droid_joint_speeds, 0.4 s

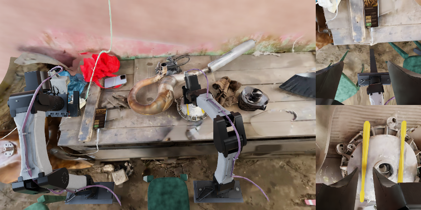R joints 15 114 85 -24 6 7, 474 -200 80, 60 4 -80, 9 -100 1, 27. L joints 10 85 110 -86 6 11, 277 350 314, 48 -1 -88, -3 -100 0, 87. Camera -88 -38 981, 51 1 -86, -1 -100 -2

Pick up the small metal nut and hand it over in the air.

[-0.45, -0.42, -0.25, -0.38, -0.28, -0.36, 0.57, 0.00, 0.00, 0.00, 0.00, 0.00, 0.00, 0.00]
